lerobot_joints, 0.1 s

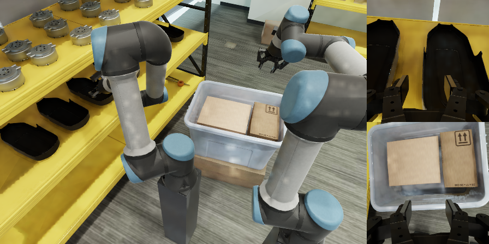R joints -162 -83 96 -118 -83 12, 515 87 292, 21 20 -96, 14 -98 -17, 45. L joints -132 -68 135 -205 -60 -29, 168 823 129, 6 81 -58, 100 -2 7, 45. Camera -500 -37 952, 60 32 -73, 47 -88 0
{"right_j1.pos": -162.3, "right_j2.pos": -83.5, "right_j3.pos": 96.0, "right_j4.pos": -117.9, "right_j5.pos": -82.6, "right_j6.pos": 11.7, "right_grip.pos": 53, "left_j1.pos": -131.7, "left_j2.pos": -68.0, "left_j3.pos": 134.8, "left_j4.pos": -204.6, "left_j5.pos": -60.1, "left_j6.pos": -29.2, "left_grip.pos": 53}

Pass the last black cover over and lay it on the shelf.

{"right_j1.pos": -162.3, "right_j2.pos": -83.5, "right_j3.pos": 96.0, "right_j4.pos": -117.9, "right_j5.pos": -82.6, "right_j6.pos": 11.7, "right_grip.pos": 53, "left_j1.pos": -140.5, "left_j2.pos": -73.3, "left_j3.pos": 144.4, "left_j4.pos": -214.6, "left_j5.pos": -49.3, "left_j6.pos": -29.9, "left_grip.pos": 53}
